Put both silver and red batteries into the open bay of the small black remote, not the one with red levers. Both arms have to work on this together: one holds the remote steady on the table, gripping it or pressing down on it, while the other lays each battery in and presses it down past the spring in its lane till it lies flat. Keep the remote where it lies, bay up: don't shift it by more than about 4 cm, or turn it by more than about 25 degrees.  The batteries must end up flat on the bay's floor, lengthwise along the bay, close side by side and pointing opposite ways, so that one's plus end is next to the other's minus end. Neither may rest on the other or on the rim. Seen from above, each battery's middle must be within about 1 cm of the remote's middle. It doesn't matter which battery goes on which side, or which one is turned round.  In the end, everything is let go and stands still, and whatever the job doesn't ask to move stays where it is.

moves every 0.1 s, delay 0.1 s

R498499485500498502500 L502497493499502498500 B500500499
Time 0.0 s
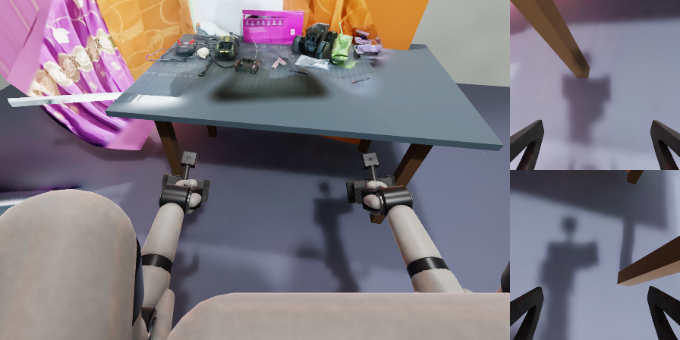C547 R590658382516567573598478499089e576604265 L446658384487567573598521498089e455604267

R494499470499495505500 L501496485499503495500
R496504459497495506500 L502496481498504494500
R500507470496497503500 L498505482497502496500
R496505472497496504500 L499504482497502496500
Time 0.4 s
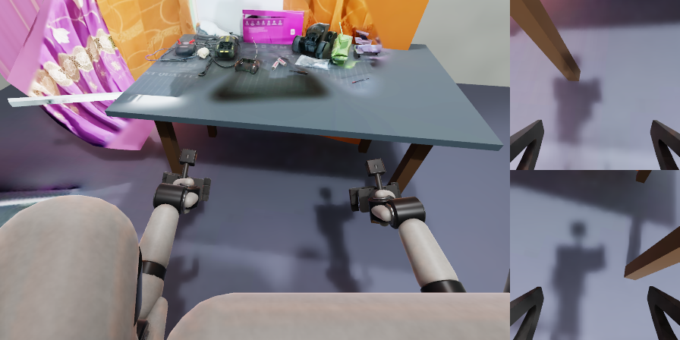C547 R588657372509567573598483504089e579606255 L449654381495567574599515493089e453604263

R493500468498495506500 L502498482498504495500
R497500461498495505500 L501496481498504494500
R497508470496496503500 L498502485497502497500
R494502472497495505500 L500500485497503496500
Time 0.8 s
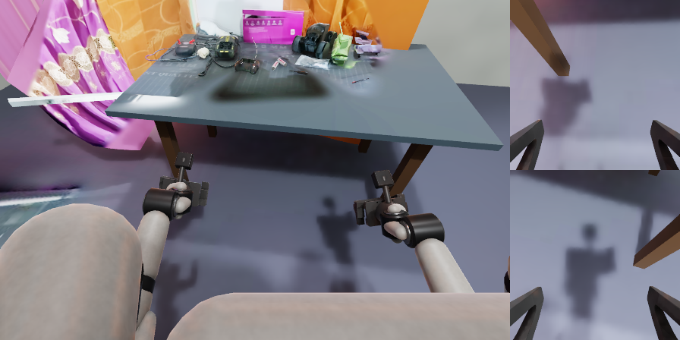C547 R586656361501569573599489510089e582607243 L450652376503568573599508488089e450605258

R493491470498494507500 L502494485497504494500
R495488465498493506500 L500490484498504494500
R494500473496495504500 L499497488498503496500
R494484478497497503500 L502486487498502498500
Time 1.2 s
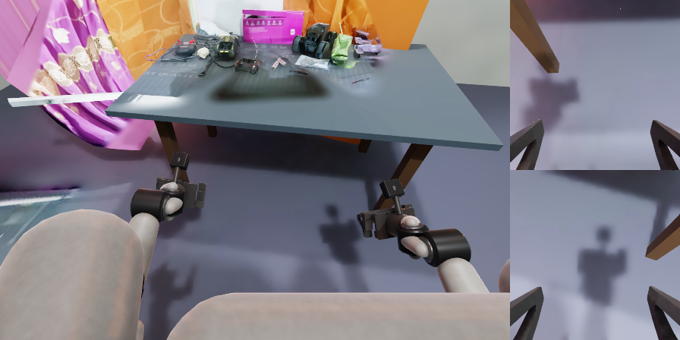C547 R584653350490569571598496517089e585605233 L451648372512569572598501483089e447605254

R493461478498498503500 L503472485
R494446488 L503457491
R493448496 L501457495
R494447502499500501500 L500457497
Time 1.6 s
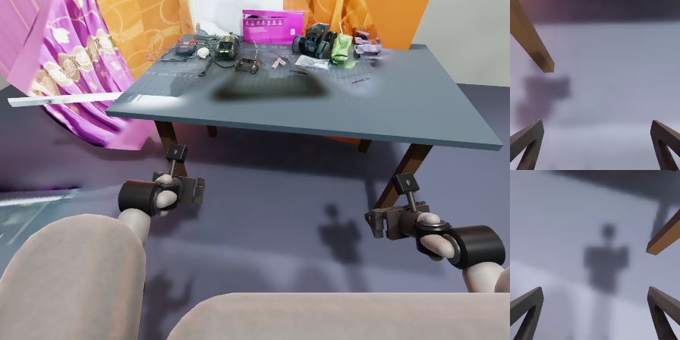C547 R583638343487571570598500518089e588602228 L454636367515570570598499481089e445604252

R500441506 L499453500
R499441505e566431523 L500452500
R500440505500497498500e541437519 L500452500
R499461503500499497500 L500470499
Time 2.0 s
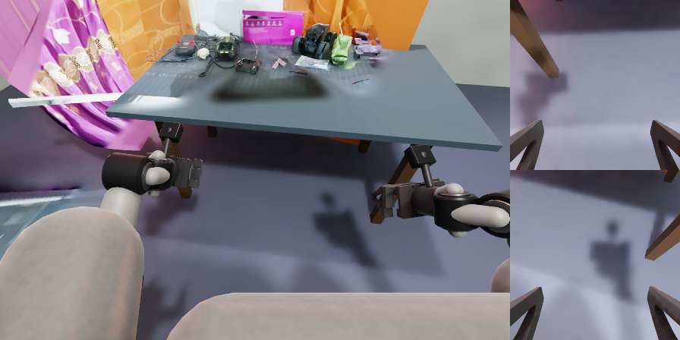C547 R581618345486570570598502518089e607588234 L454620366514571569598500480089e444603255

R499461504499499500500 L499466500
R494474498498501501500 L498477499
R500457505501500501500 L499469499e494466500
R496470500500501500500 L499477499e492465497
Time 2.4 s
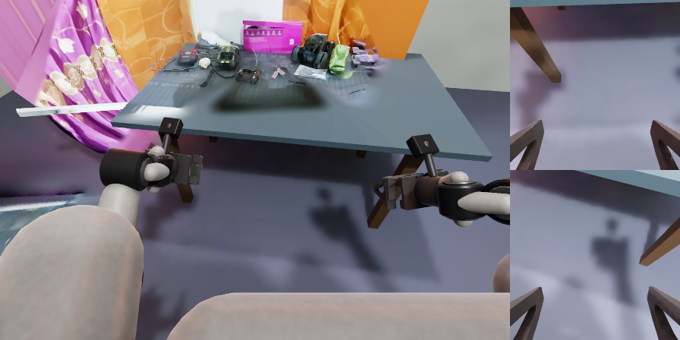C547 R582615346487570570598500518089e609586237 L455618366514570570598499481089e444603256

R497461503499499500500 L499470497
R496471501500501499500 L497479497
R497459505500500501500 L501468497
R495471499500501500500 L499478497
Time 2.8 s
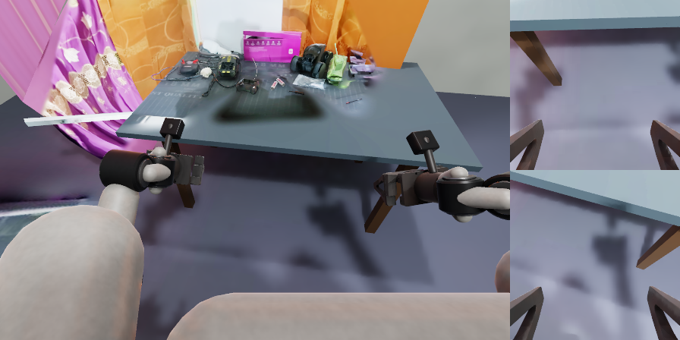C547 R581613347487571570598500518089e606589239 L455618366514569571598499481089e443602256

R493468504496501498500 L503471491
R491470504490501497500 L508464484e501480496
R488466510487501500500 L509467481501504499500e491477485
R495471515491496500500 L507478483504508498500
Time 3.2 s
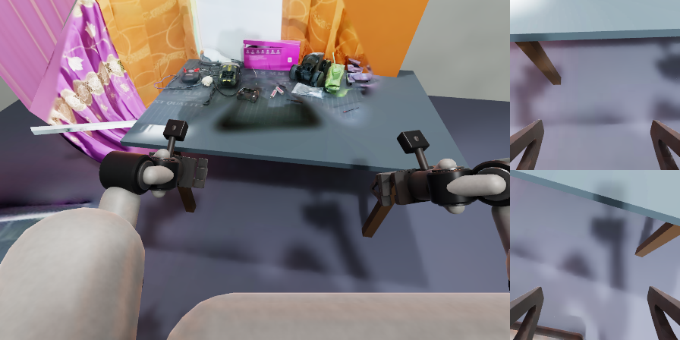C547 R579613347490578562599499517089e597597247 L459615363515569571598499479089e443602253

R496486506492497500500 L501496485501505499500
R500491500494501498500 L502500491
R496495497494503498500 L499498497e493465490
R496493500491498499500 L502495490501504499500e487461481
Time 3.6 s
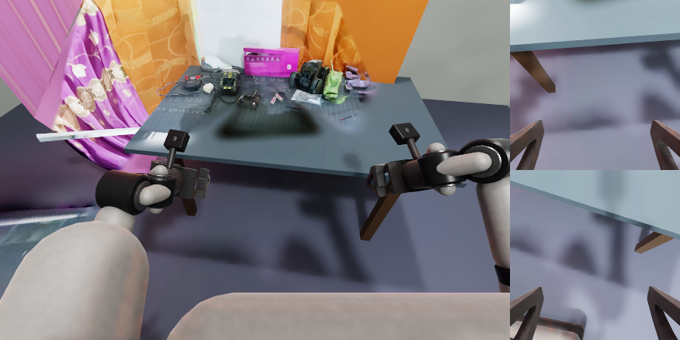C547 R579616351491582556598499517089e594599255 L460620359521566572597498474089e439602246

R497491500491498500500 L501496489500503500500
R500488501493502498500 L501501490
R497489502492498499500 L503494489501504499500
R494492501491498499500 L501492491502504499500
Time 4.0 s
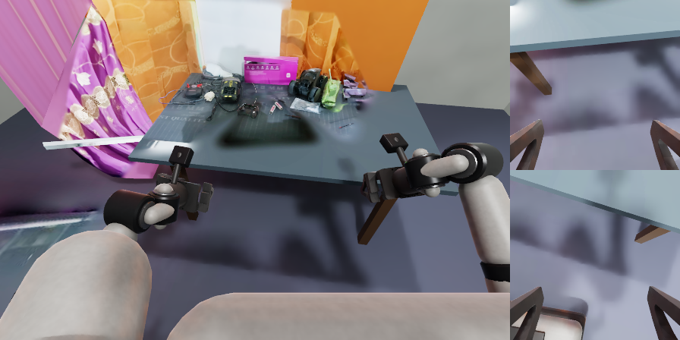C547 R578626351491588548599501517089e592599257 L462629357525564573595497470089e437600241

R499487501493502497500 L499500491
R497488502491498498500 L501498488500503500500e492462489
R495492500491498499500 L504495490501504500500e492462491
R499487501494502497500 L501500491
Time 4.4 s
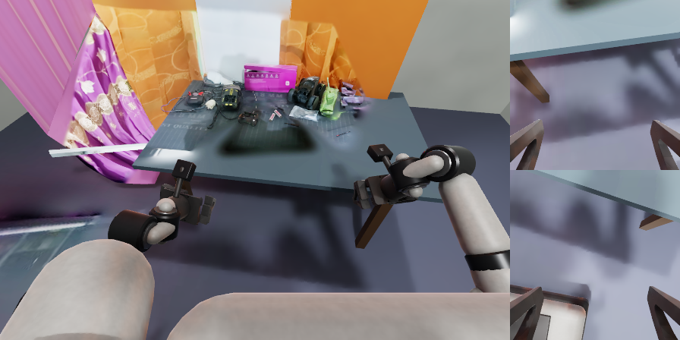C547 R576635352492592537598501518089e592598262 L463638355528561574594498466089e435599237

R498487504492499498500 L502498487500503499500
R493491501490499500500 L502494490501503499500
R497486501494501498500 L500500491
R497486502491500498500 L502499487500503500500
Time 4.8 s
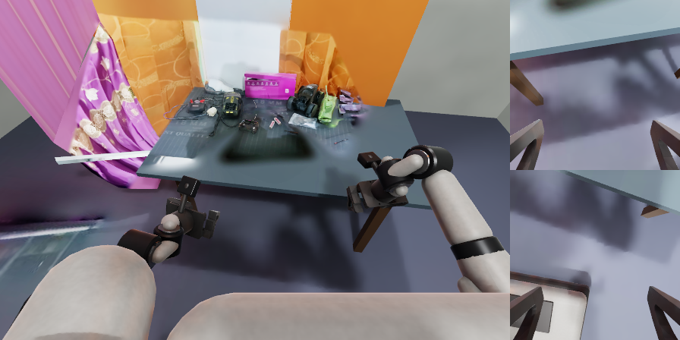C547 R576643353494596529598501518089e590596267 L465648351532560573592497462089e435599234

R494490499490500498500 L503495490502503500500
R494486504489498498500 L506497483501505499500
R494486502491501498500 L502499487500503499500
R493485502489499498500 L505496484501504499500
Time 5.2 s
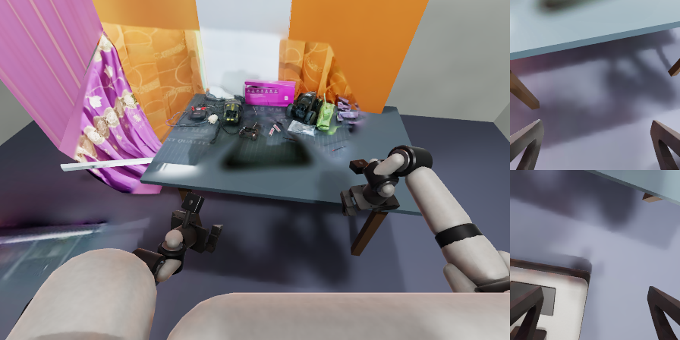C547 R574652354497599515598501518089e587594275 L467659347537557573590497457089e436599232

R494487500491500498500 L503497488501503500500
R493486500488499497500 L505496485502505499500
R483485500493491499500 L508497480502507498500
R475484500499483500500 L510496476503507498500
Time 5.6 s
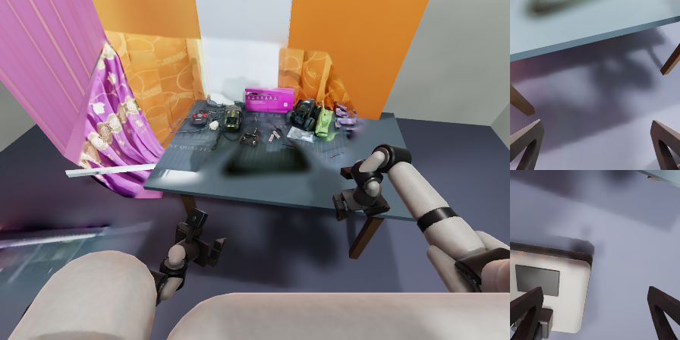C547 R571659353499600502598501519089e585590282 L470666343542554573587497451089e437600230

R473489497503481502500 L511499474503508498500
R479497492503481501500 L510502473503508498500
R477500489502481501500 L509501475503508499500
R475500489502481501500 L509500476503508499500
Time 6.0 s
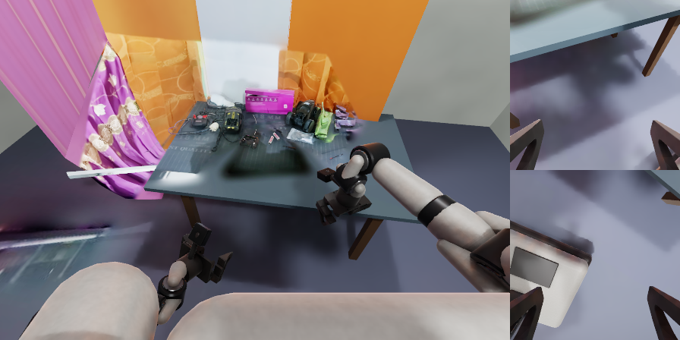C547 R558658351495600503589503545089e589583285 L475666334552548570581497442089e436598225

R475497492503481501500 L509500476503509499500e490489494
R474498491503480502500 L509500475504509499500e489488496
R474499490503481502500 L509501475503508499500
R474499490502481501500 L510503473502508498500
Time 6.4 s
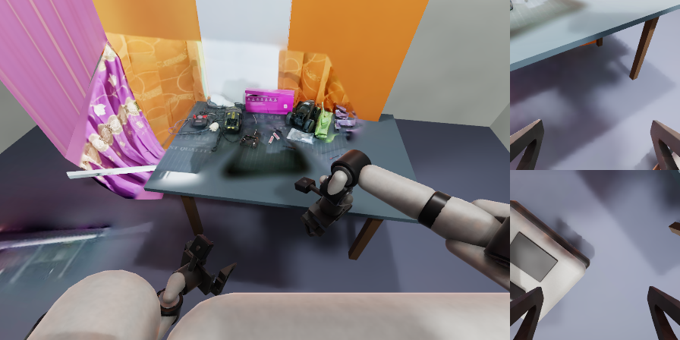C547 R545659346491599505573503568089e591577287 L479664327561541568574500433089e433595223

R473499490502481501500e497481511 L506504481501505499500
R472498491503481502500 L500504491
R484497497502489501500 L498502497e491493508
R488498497501490500500 L498502497e489492510
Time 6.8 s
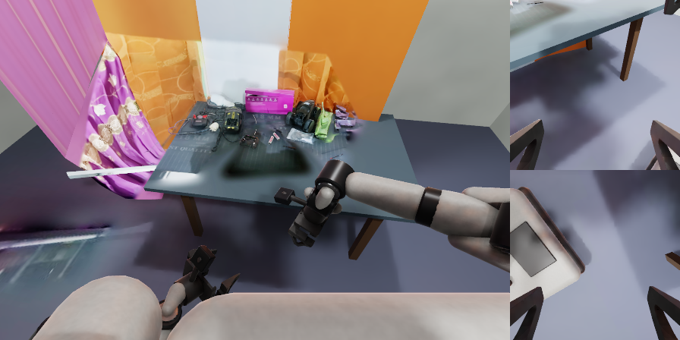C547 R534659342487599506553502585089e590572290 L482665321566539565570500429089e432594221

R484500493501488500500 L495502499
R481501491501488501500 L494499503
R490500496500493501500 L497500501
R494500497500495500500
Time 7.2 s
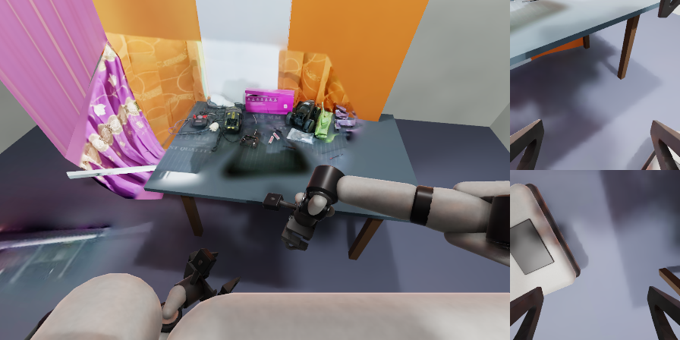C547 R527659340484599506540501591089e588570292 L482666320566540564570500428089e430592223

R494500498501494500500 Le492493509
R491501494500494500500 Le491492510
R494501495499495500500
R496500497500495500500
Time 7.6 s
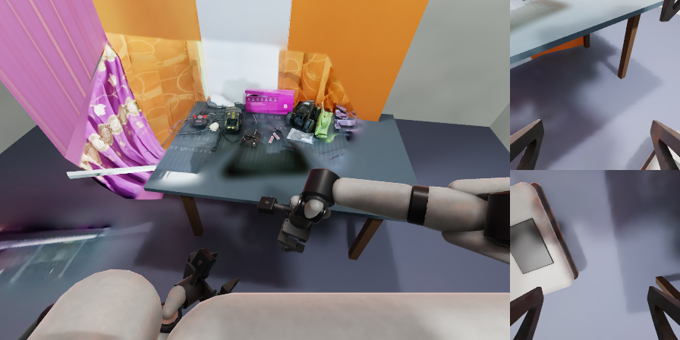C547 R524659339483598506534500594089e587569293 L482666320566540564570500428089e428591225

R496500497500495500500
R495501495500495499500
R496501497500496500500 Le494494508
R498500498 Le494494507
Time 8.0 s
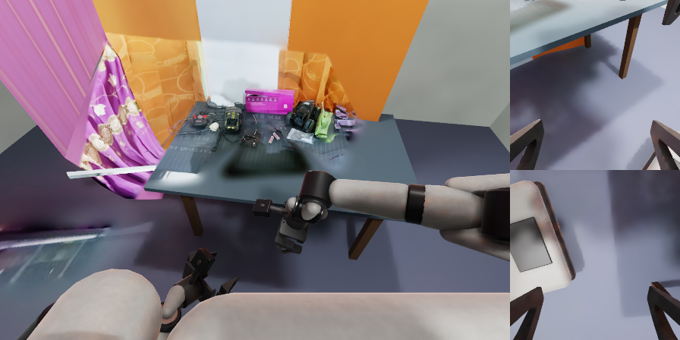C547 R520659338482598505527500596089e586568294 L482666320565540564570500429089e428591225

R503501499
R504501498
R504501498
R504501498
R504501499
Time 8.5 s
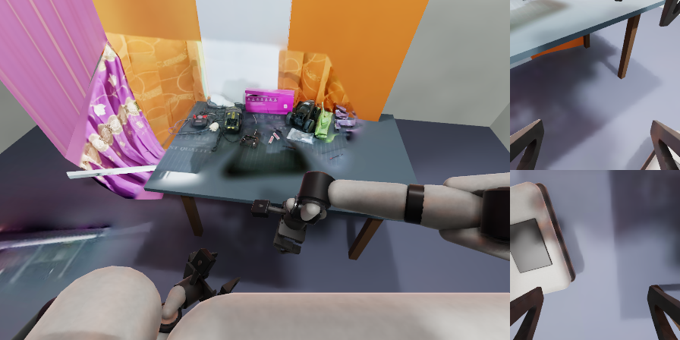C547 R520659338481598505526500597089e586568294 L482666320566540564570499428089e427590227

R502500499
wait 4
B505501500
B510501500
B515502499
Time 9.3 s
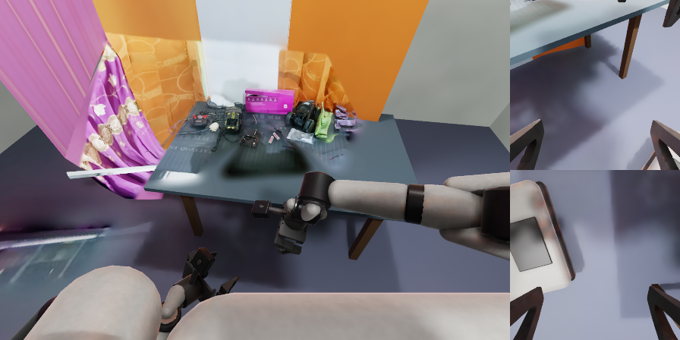C547 R521660338482598505526500597089e586568295 L481666321565540564570500429089e427590227

B518502499
B519502500
B519503500
B519503500
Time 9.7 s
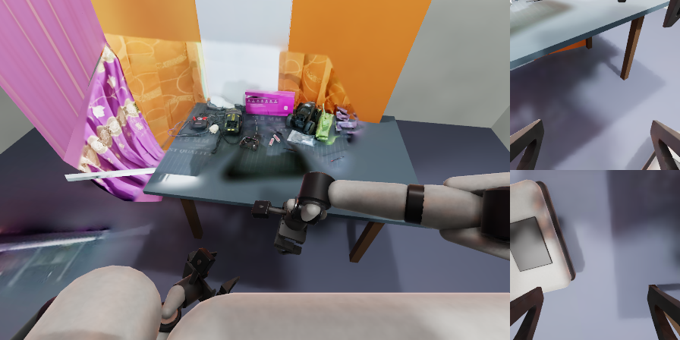C547 R521660338482598505526500597089e586568294 L482666321565540564570500429089e427590227

B519503500
B519503500
B519502500
B519502500
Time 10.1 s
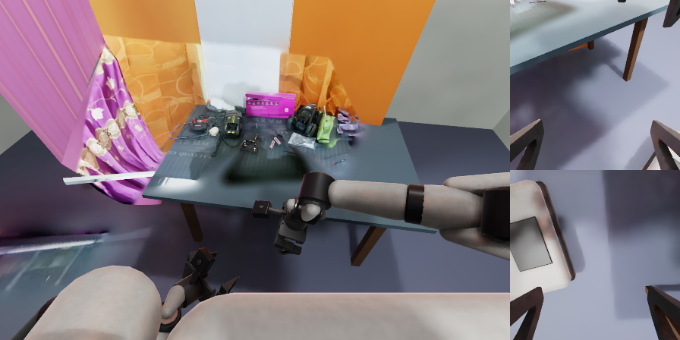C547 R521660338482598505526500597089e586568294 L482666321565540564570500429089e427590227

B519503500
B519503500
B519503500
B519503500
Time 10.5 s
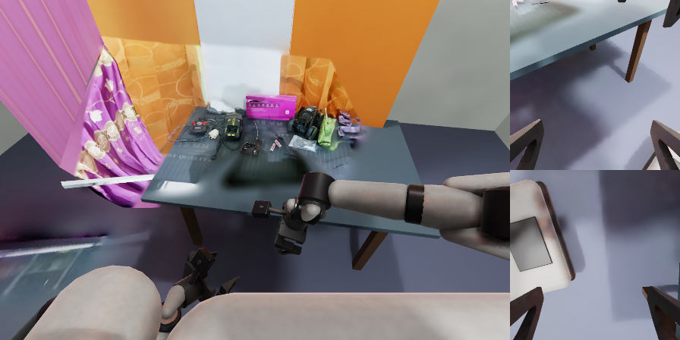C547 R521660338482598505526500597089e586568294 L482666321565540564570500429089e427590227

B519503500
B519503500
B519502500
B518502500
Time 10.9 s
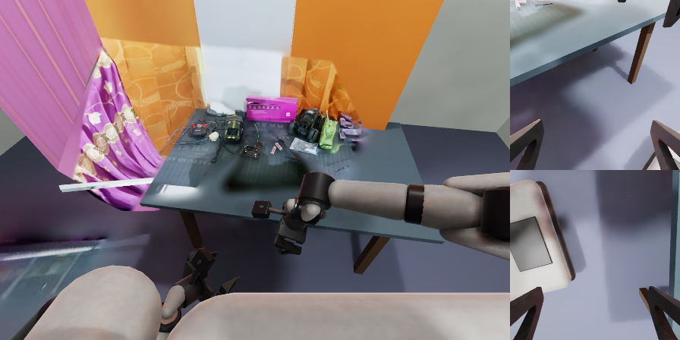C547 R521660338482598505526500597089e586568294 L482666321565540564570500429089e427590227

B518502500
B518503500
B519503500
B519503500
